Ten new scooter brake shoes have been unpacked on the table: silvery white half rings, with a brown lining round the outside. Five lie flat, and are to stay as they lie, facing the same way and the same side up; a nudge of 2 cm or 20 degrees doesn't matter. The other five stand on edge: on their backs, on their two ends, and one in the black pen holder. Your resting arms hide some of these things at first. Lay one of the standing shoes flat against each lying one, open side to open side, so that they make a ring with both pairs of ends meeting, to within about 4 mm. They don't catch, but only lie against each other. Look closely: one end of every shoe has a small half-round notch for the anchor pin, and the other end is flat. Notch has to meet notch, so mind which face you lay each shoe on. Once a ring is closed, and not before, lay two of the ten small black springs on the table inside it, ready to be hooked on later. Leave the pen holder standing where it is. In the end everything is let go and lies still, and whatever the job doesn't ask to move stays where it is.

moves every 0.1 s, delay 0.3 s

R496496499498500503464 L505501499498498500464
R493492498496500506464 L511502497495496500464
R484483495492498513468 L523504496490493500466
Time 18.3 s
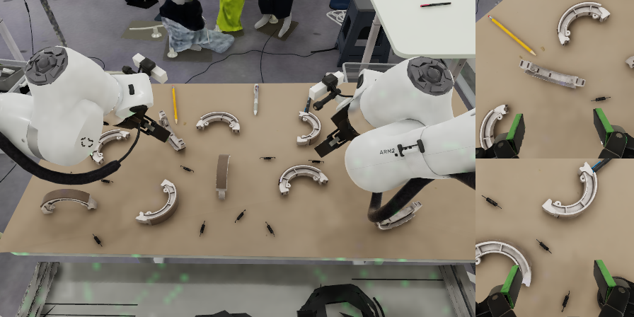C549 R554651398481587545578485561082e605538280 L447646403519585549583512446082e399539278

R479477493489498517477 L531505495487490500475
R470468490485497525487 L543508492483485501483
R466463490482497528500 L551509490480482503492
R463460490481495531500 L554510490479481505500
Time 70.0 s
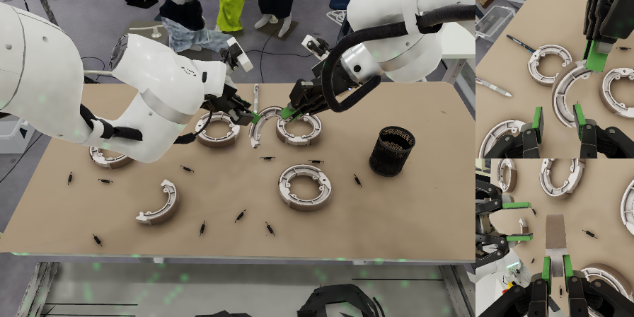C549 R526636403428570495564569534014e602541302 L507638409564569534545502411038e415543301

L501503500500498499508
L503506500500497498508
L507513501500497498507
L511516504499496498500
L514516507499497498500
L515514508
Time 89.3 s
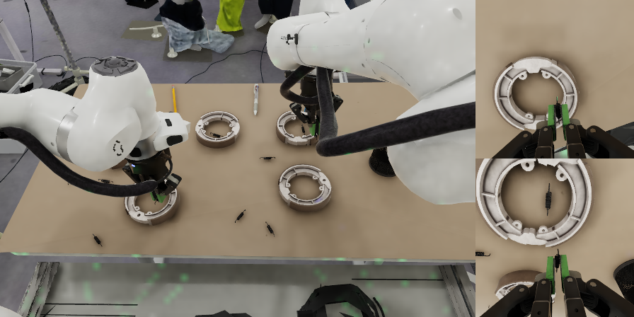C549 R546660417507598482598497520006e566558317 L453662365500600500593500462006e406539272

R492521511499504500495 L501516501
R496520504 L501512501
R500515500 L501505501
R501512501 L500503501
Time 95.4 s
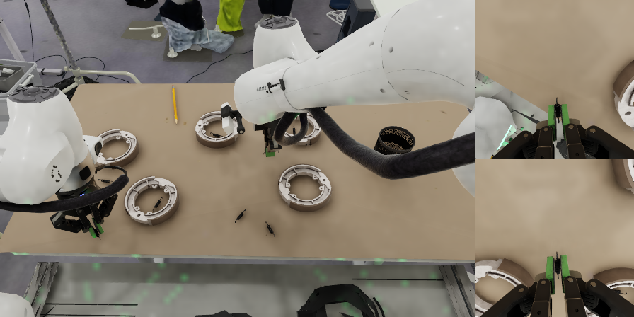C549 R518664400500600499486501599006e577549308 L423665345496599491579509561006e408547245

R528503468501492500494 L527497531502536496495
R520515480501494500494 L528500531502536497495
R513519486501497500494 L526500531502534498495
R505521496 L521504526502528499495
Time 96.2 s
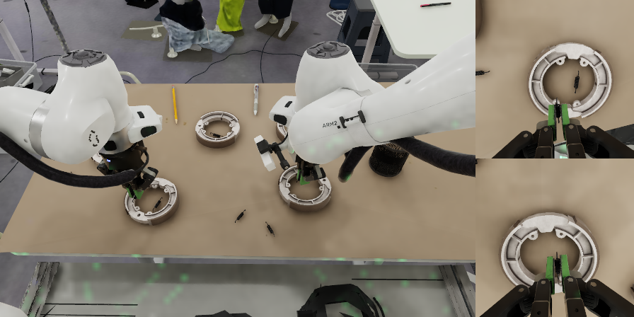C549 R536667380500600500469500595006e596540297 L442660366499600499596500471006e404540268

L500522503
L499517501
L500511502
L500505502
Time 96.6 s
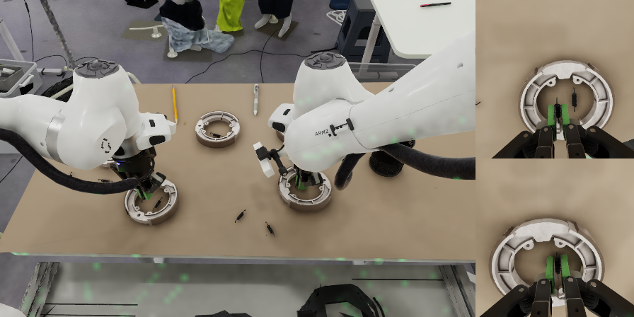C549 R536671381500600500469500595006e593541299 L444668369500600500592500460006e405539276

L499502501
L499501501
L499501501
hold
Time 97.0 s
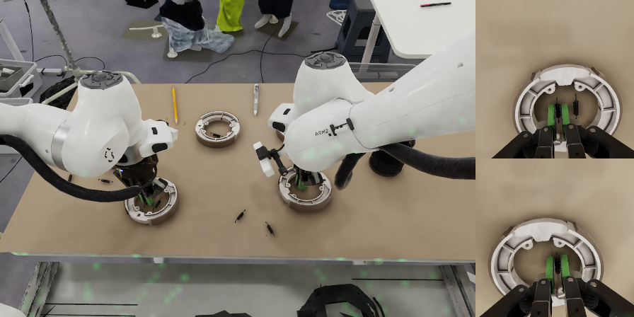C549 R536671381500600500469500595006e593541299 L445672369500600500592500460006e406539280

L499501501
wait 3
R500500500500500500515 L500500501500500500514
R500500500500500500515 L500500501500500500512
R500494500500500500514 L500494501500500500512
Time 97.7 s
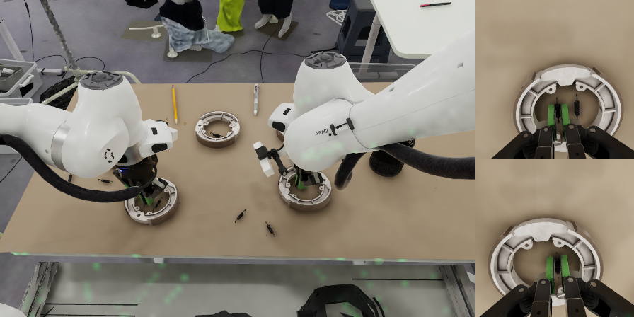C549 R536671381500600500469500595006e593541299 L444672369500600500592500460006e406539280

R500488500500500500505 L500488500
R501479499 L499479499
R501476499 L499474498
R498476496500505499500 L497474500499505499500
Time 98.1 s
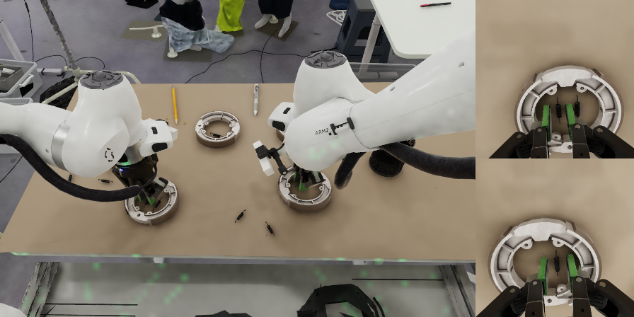C549 R536670381499600500469500595021e594541299 L444671370500600501592500460018e406539279

R496478492500509499500 L494476501499509499500
R492487486500517499500 L487485505499515499500
R490494482500523499500 L483492507500521500500
R485502476500530499500 L476500511500529500500
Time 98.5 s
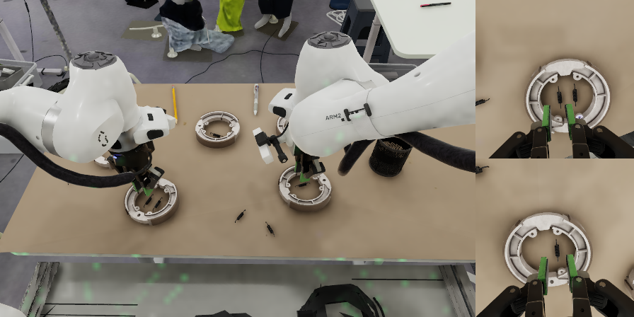C549 R535661380499600500473500596021e599540296 L443661370500600501590500456018e405539273

R481503472500536499500 L472502514499535500500
R479503470501538500500 L469503516499537499500
R480504470501539500500 L470502517500538499500
R481504471500538500500 L472502516500537499500
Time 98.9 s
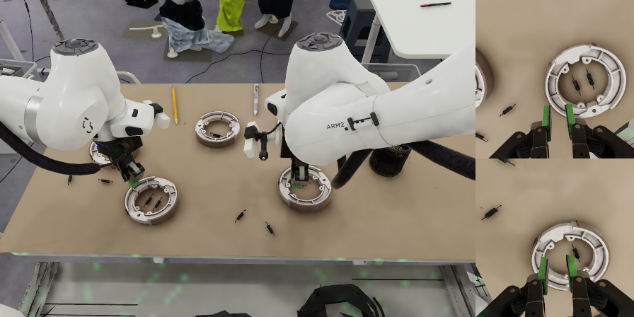C549 R530658372500600500512500599021e602539293 L435659374500600500568501427018e402539272

R481503471500537499500 L472503515499535500500
R483505476500531499500 L477506514499529500500
R487509479500525499500 L481508511500524499500
R492516488500518500500 L489514506500516499500
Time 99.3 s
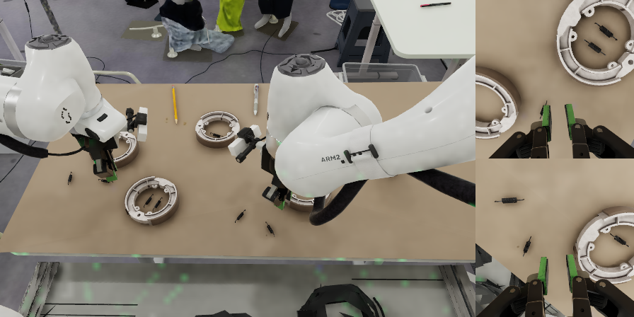C549 R522660360499600500564500577021e602539290 L422660380500600500519500402018e400539277

R494521493501511500500 L492518504500510499500
R496522497501505500500 L498520502500505500500
R499521499 L500519501
R500515501 L501513499
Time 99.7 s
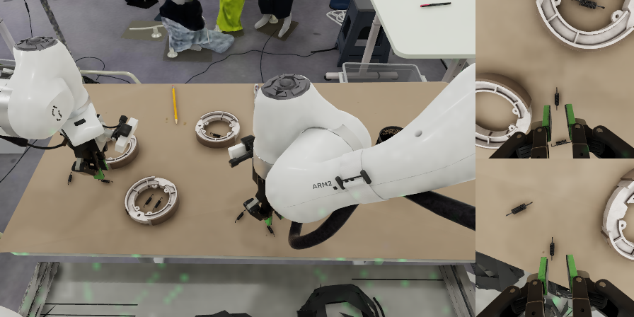C549 R517664352500600500585500552021e600539289 L414665384500600500489500401018e399539283

R500512501 L501509499
R499505500 L501503499
hold
hold
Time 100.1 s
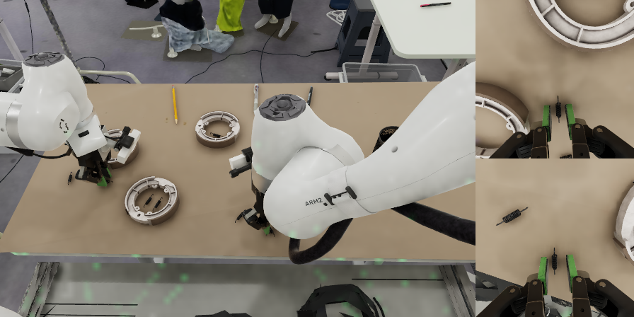C549 R517672351500600501587499550021e595540291 L414673384500600500486500401018e400539288

hold
R500500500499500500479 L501500499500500500482
R500500500499500500479 L501500499500500500482
R500500500500500500483 L500500499500500500484
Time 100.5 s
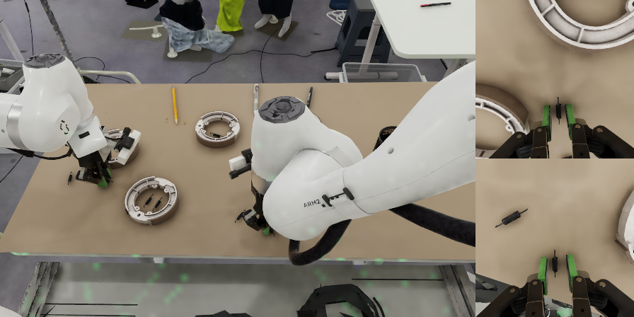C549 R517672351500600501587499550021e595540292 L414673384500600500486500401018e400539289

R500500501500500500492 L499498499500500500493
R500498501500500500494 L499495499500500500494
R500495500500500500494 L499492500500500500494
R501488501500497500494 L499486501500496500494
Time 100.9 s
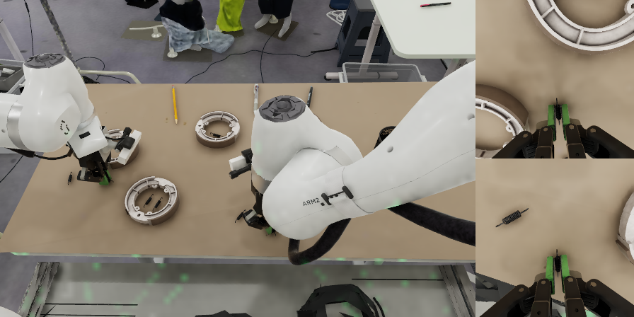C549 R517672351500600500587500550006e595540292 L414672384500600500486500401006e400539288

R503482502500493500494 L500482503500493500494
R508477506500485500494 L501477508500486500494
R512478510500478499494 L501476512499480500494
R518481515500470500494 L502479520499473500494
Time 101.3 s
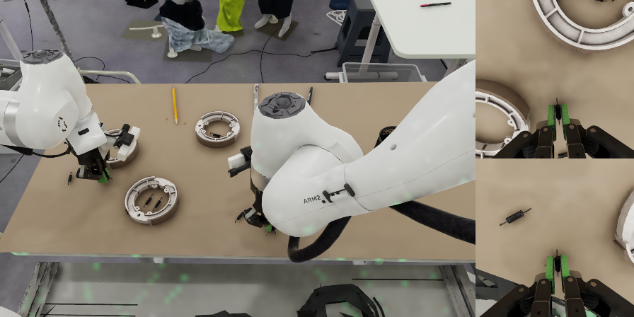C549 R517669352500600501585500553006e596539291 L414669384500600500490500401006e399539287

R520485519500465500494 L503484526499467500494
R525491523499462500494 L505491531500465500494
R527495525499460499494 L505495533500465500494
R527498526499461500494 L504500529500471500494
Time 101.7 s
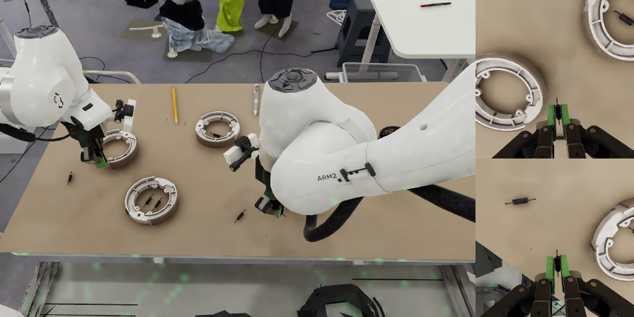C549 R522660358499600501554500584006e602539289 L415660392500600500531500405006e400539288

R526499526500462500494 L503505524499476500494
R522503522500468500494 L502512516499484500494
R517506518500474500494 L501516512500490500494
R511514513500482500494 L500520505500496500494
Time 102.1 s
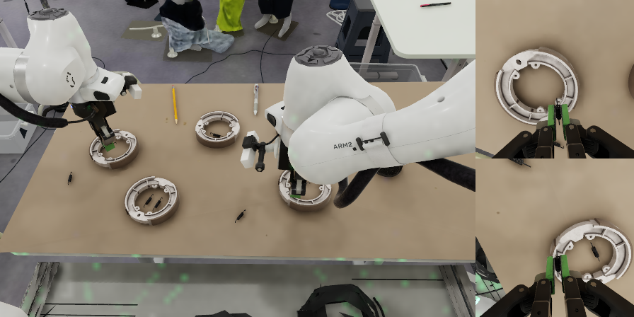C549 R531659367500600500505500600006e604539290 L416660403500600500566500425006e402540297

R508519509500489501494 L500520502
R503522504500495501494 L500514500
R500522501 L499509501
R499516500 L499502501
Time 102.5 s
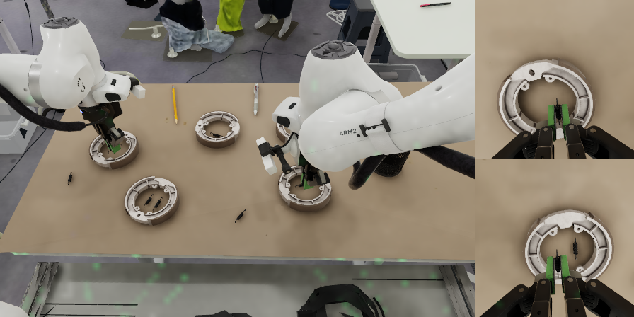C549 R538663374500600500471500596006e603539293 L416668406500600500575499434006e403542304

R498512500
R499504499 L500498501
L500498501
L499498501
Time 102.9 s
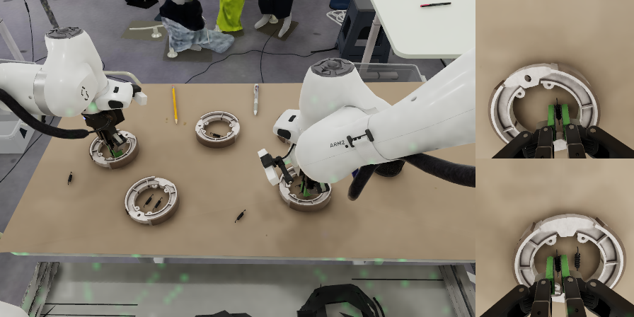C549 R539671375500600500469500595006e598540296 L416672406500600500575499434006e403543307

hold
hold
hold
hold
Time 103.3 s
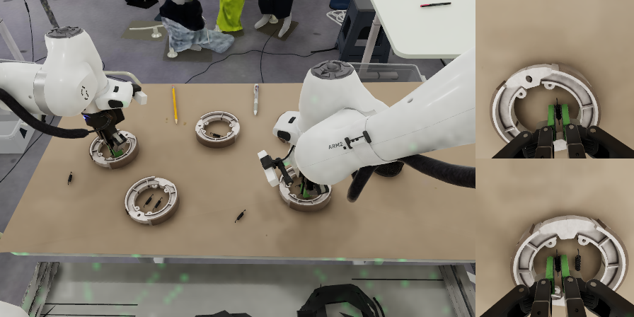C549 R539672375500600500469500595006e598540296 L416672407500600500575500434006e403543307

hold
hold
R500500500500499500514 L500500500500500500515
R500500500500499500511 L500500500500500500515
R500493500500500500510 L500493500500500500515
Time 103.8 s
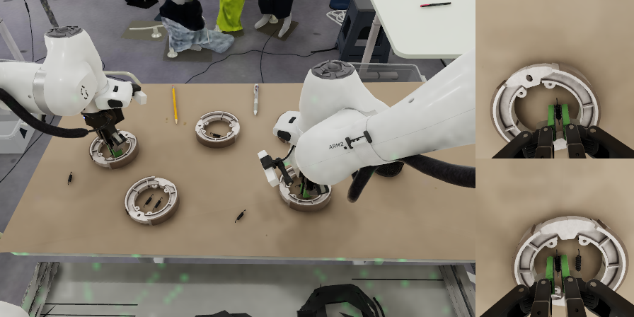C549 R538671375500600500469500595006e598540296 L416671406500600500575500434006e403543307

R500487500 L500487500500500500507
R500479500 L500479500
R501476500 L500477499500499500500
R492477497500495499500 L494478495500494500500
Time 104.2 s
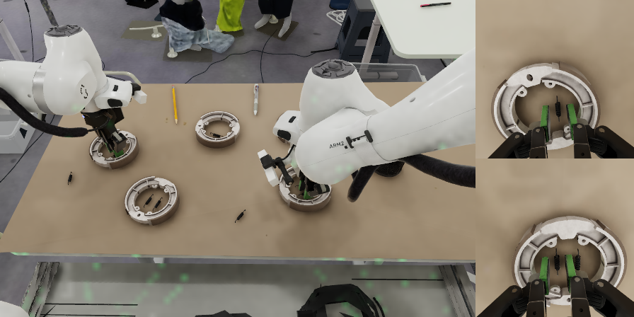C549 R538670375499600500468499595017e599540295 L416670407500600500575500434021e403543306

R484478494500491499500 L489479491500489500500
R469488489500485499500 L479489483500482500500
R461496486500481499500 L473497478500476500500
R448504482499476499500 L464505471500469500500
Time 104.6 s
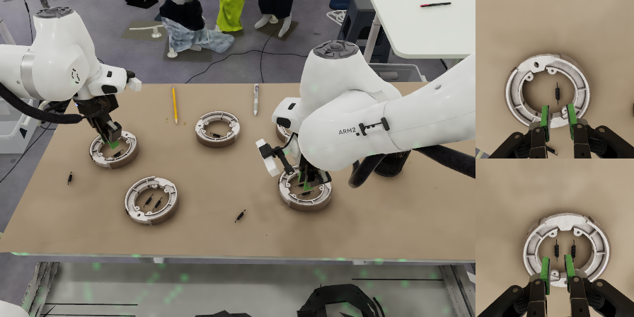C549 R536661374499600500464499593017e603539293 L414660406500600500579500438021e402541300

R441506481499473499500 L460505470501465500500
R446508484499476499500 L464508472501469501500
R456510486500479499500 L471510476501474501500
R471515492500485500500 L482517485500481500500
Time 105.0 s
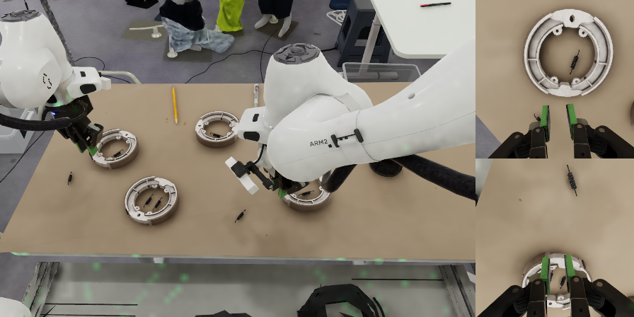C549 R518659366499600500437499577017e597540293 L402659396501600499597499474021e400539290

R478519494500490500500 L486520490500487500500
R490522499500495500500 L494522496500494500500
R496520501 L499521500
R500514501 L501516502
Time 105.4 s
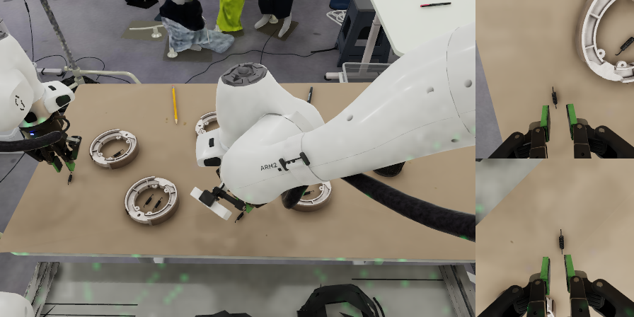C549 R501664359500600500418500558017e586542296 L391664386500600500600500509021e399539284

R500511501 L501511502
R499506501 L501505501
R499503501 L501502501
hold
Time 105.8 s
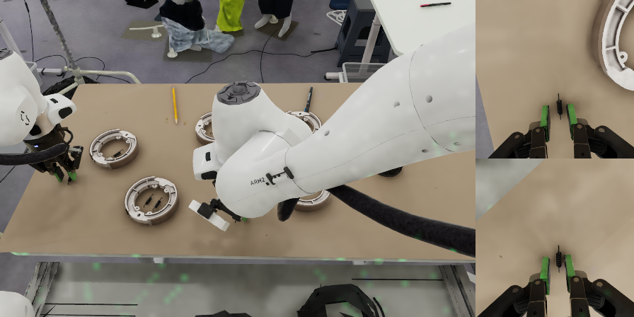C549 R500671358500600500417500555017e581544297 L390671385500600499599500512021e398539288

hold
hold
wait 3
R500500501500500500483 L500501500
R500500501500500500483 L500502501
